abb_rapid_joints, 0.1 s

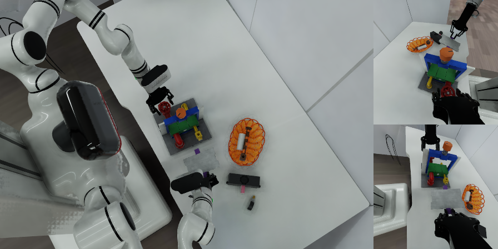R joints -1 76 -123 -111 -121 -44 -232, 273 -199 94, 34 42 -84, 94 -19 29, 16. L joints -35 -75 150 100 108 34 -154, 271 94 89, 12 -49 -86, -98 -20 -2, 54. Camera 144 -314 1347, 13 24 -96, 87 -49 -1
T_ROB_R: MoveAbsJ [-0.9,76.0,-123.2,-110.8,-120.7,-43.8,-231.9], vmax, fine, tool0;
T_ROB_R: g_MoveTo 15.7;
T_ROB_L: MoveAbsJ [-34.9,-75.3,150.5,100.3,108.4,34.1,-153.5], vmax, fine, tool0;
T_ROB_L: g_MoveTo 53.7;

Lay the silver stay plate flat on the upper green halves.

T_ROB_R: MoveAbsJ [-0.8,82.9,-124.7,-115.6,-134.1,-47.3,-225.6], vmax, fine, tool0;
T_ROB_R: g_MoveTo 0.0;
T_ROB_L: MoveAbsJ [-34.9,-73.4,150.0,102.1,107.4,34.4,-153.5], vmax, fine, tool0;
T_ROB_L: g_MoveTo 54.6;
